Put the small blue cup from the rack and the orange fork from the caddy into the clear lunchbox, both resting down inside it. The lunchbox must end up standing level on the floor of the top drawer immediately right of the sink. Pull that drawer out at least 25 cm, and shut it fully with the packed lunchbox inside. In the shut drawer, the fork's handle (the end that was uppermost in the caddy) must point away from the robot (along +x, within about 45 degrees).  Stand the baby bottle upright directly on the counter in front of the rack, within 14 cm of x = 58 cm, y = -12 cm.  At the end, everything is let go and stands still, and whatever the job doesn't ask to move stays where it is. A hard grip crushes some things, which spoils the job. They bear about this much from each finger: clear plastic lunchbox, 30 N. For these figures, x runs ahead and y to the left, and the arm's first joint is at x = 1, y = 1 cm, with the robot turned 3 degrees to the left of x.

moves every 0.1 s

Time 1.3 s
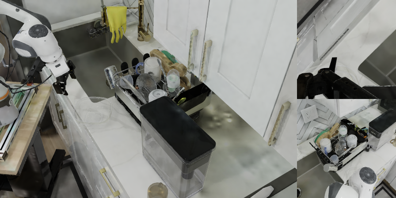C543 R415754543518596521527475593085e294653556

R508495494499499499460
R515490488497499498460
R533478473494497496460
R547469461492495494460
R558463450490494494466
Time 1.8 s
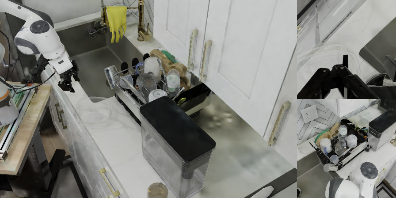C543 R424747538523596517523478595050e298652555

R563461444489494494475
R566461442488494494484
R567462442488493494493
R568462442488493494500
R568462442488493494500
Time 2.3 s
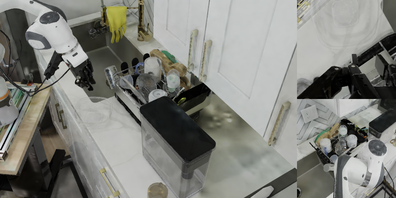C543 R444733521532595507515488598029e312648553

R572466443488493490500
R575470445489493486500
R580481450491493479500
R583490454494493473500
R579500460495493470500
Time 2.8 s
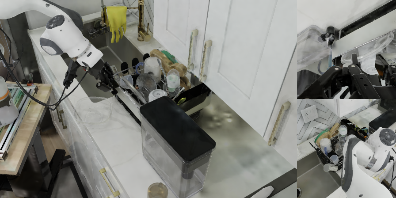C543 R473721501557582500505496600029e331649551

R568506466496494472500
R551507474496496479500
R544504478495496482500
R542501480496496482500
R536498483496497484500
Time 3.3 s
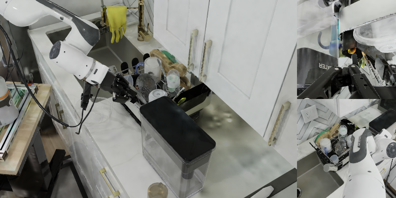C543 R491725494577563503498497600029e347652550

R530499484497498487500
R520499487497499492500
R513498490498499495500
R508497493498499497500
R506496495
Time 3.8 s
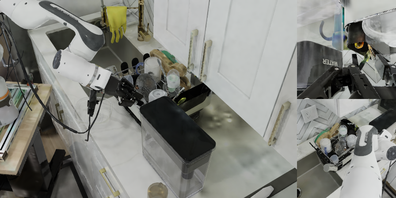C543 R496725492582557503497499600029e352654550

R504496496
R504497496
R503499497
R503500499
R502501501
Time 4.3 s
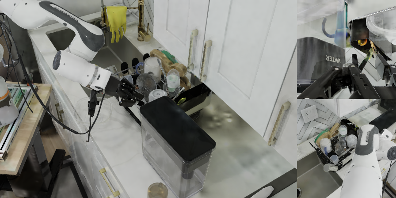C543 R497724490583556502497501600029e353654550

R501501502
hold
hold
hold
hold
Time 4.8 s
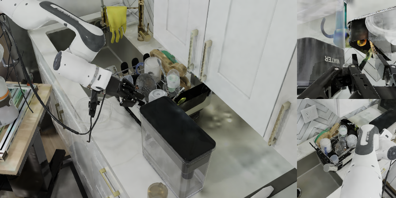C543 R497724491583556502497500600029e353654549

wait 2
R508501500
R517503500
R528506500
R535510499
R531516498
R525520497
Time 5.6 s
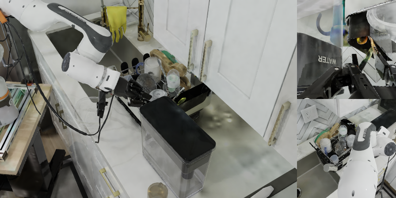C543 R505727492583556504495501600029e360657549

R516519496
R509516495
R505512496
R503509497
R502506498
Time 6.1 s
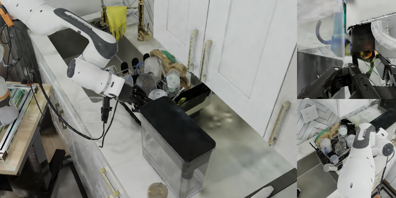C543 R508732491583556503496500600029e364660549

R502503499
R502501499
R502500499
R502501499500501500470
R501501499500501501470
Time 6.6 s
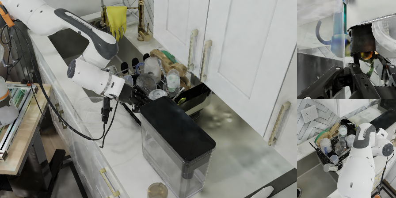C543 R508733491583556503496500600021e365660549

R501501499500501501474
R501501499500501501483
R500501499500501501484
R500501499500501501484
R500501499500501501484
hold
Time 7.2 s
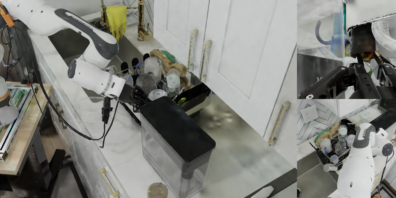C543 R508733491583556503497499600016e365661549

hold
hold
hold
hold
hold
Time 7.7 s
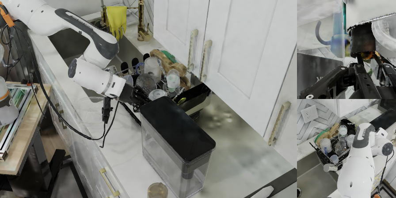C543 R508733491583556503497499600016e365661549

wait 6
R501499498
R504497497
R502490496
R501484495
R499477495
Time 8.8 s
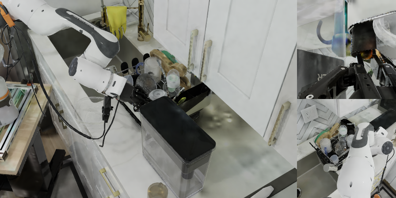C543 R509732491582557502497500600016e365661549

R497471495
R495465496
R492460496
R486447497
R481437498501499498490
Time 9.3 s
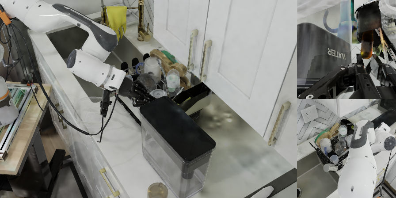C543 R508722488582558500499502600016e361659549

R472431499502499499490
R465429501503499500490
R444450501505505508490
R426472503507509516490
R434492510508507515490
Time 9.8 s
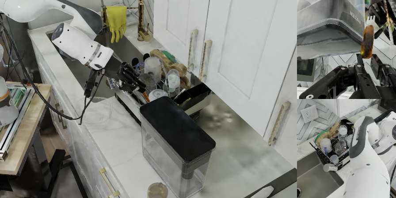C543 R498702482578562492506505600016e350653549

R427505515510509519490
R420514516511512524490
R420525521513513530490
R422530525514514533490
R434538532515512534490
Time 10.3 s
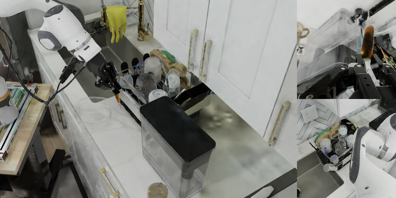C543 R474706484554583487521501598016e334649549

R446543536515511536490
R457547538516510537490
R464547537516509537490
R469548535515509538490
R472548534515509538490
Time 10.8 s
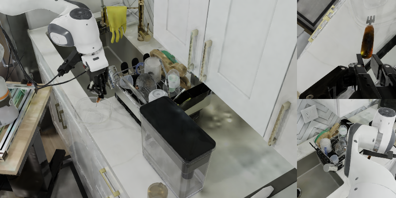C543 R456726498508600500535497594016e343651549

R474546534515509538490
R476543536516509537490
R480536534515508532490
R484529532515507528490
R488517526513506521490
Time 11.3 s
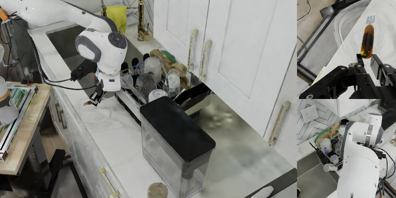C543 R448745508468594513544503590016e363659548

R490508522511505515490
R493497517509503509490
R495490515508503505490
R496486515507502503490
R495486514507502502490
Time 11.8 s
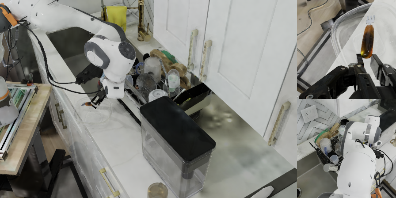C543 R447748509460590516546504589016e369663547

R495488515507502502490
R495489515507502502490
R495491512505502502490
R496494507503501501490
R497497504
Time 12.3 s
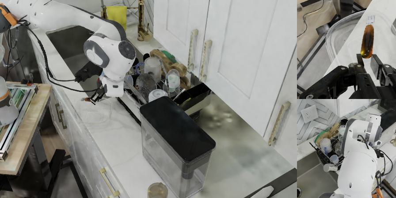C543 R446745512459588522547501588016e369664547

R498499503
R499499502
hold
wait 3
R499509498
R500519496
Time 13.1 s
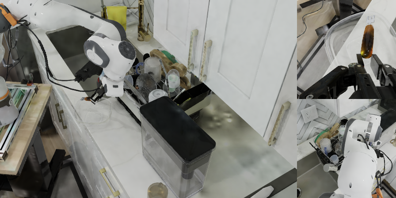C543 R446746513458588522547500588016e369664547

R501533493
R503545490
R505548489
R505546490
R505538492
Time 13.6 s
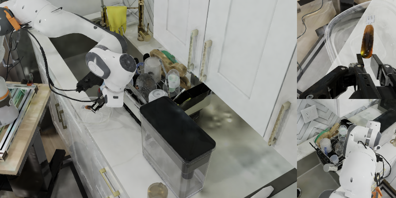C543 R446758511457587523549501587016e372666546

R505531494
R506525494501498498490
R507522494501498498490
R506517494500498497490
R506513494500498497490
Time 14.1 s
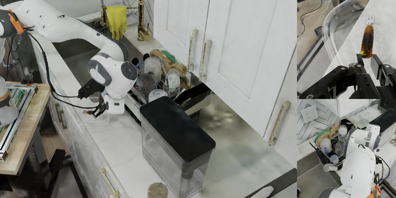C543 R446764510457587523549501587016e374668546

R505510495500497497490
R504508496500497498490
R504508495500498498490
R504508495500498498490
R504508495
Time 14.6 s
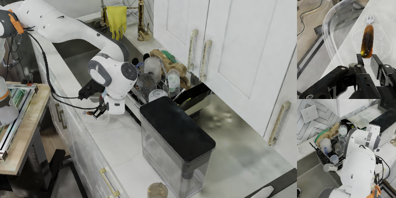C543 R447764510458588523548500588016e375668545

R503508496
R502507497
R501505499
R500503500
hold
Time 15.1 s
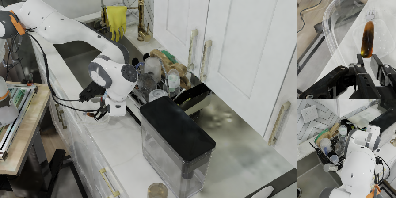C543 R448766509458588523548500588015e375669545

hold
hold
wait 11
R499498500500500500514
R499498500500500500509
R499498500500500500509
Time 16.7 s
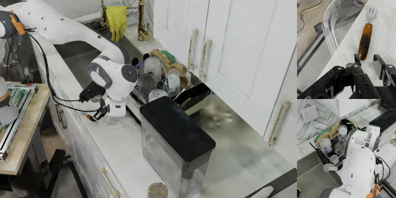C543 R448767509458588523548500588023e375669545

hold
hold
hold
hold
hold
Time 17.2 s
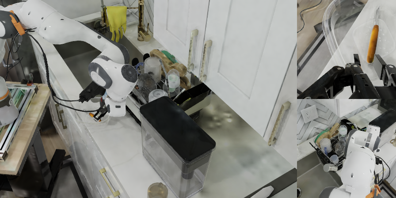C543 R448767509458588523548500588024e375669545

hold
hold
hold
R495488501
R490477503
R486461511498502499540
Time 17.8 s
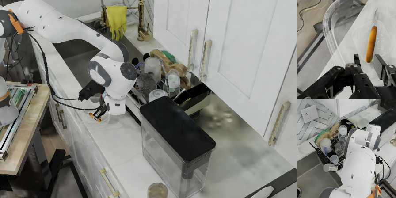C543 R448765509459588523548499588024e374668545

R484448518496505497540
R492443538491514492540
R501442556486521488536
R510446569483526484527
R515450575481528482519
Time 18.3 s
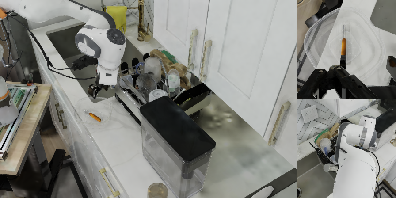C543 R451742526477595519565501576065e357656551

R526463574482529482511
R537474569484529483500
R549491558488527485500
R560505547491524488500
R556522531494518492500
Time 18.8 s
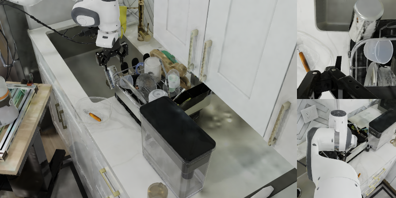C543 R466732553503600508586493551072e345651556

R551534518495512495500
R540535506496507497500
R532531501497504499500
R522519499498503499500
R516509499
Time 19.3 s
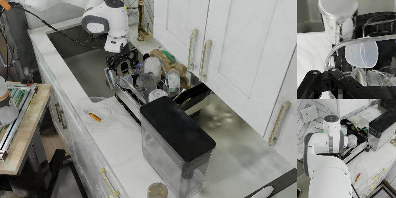C543 R475743557507600506589491544072e352653559

R512503500
R511501500
R510501500
R509502500
R506503500
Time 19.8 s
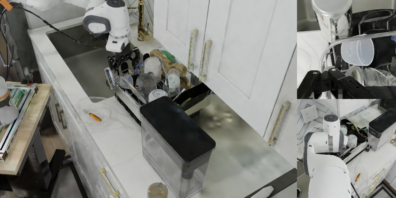C543 R477742557508600505590490543072e354654559

R504503500
R501502500
hold
R498499499
R498498499
R498499499
R498499499
R497499499
R497499499
R497499499
R497499500
R497499500
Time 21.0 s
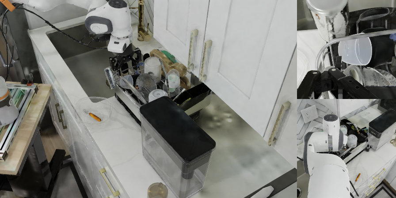C543 R479743557508600505590491543072e355655559

R497499500
R497499500
R497499500
R497500500
R497500500
R498501500
R498501500
hold
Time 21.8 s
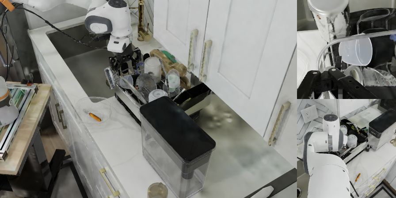C543 R478743557508600505590491543072e355655559

hold
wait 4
R500508500
R500515500
R500520500
R503522500
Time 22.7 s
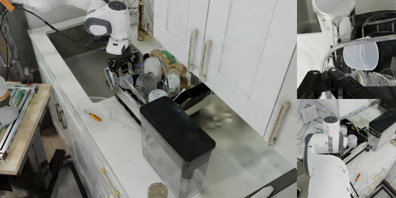C543 R476746557506600505590493543072e355654559

R505521500
R507519499
R508518499
R508517498
R508514499
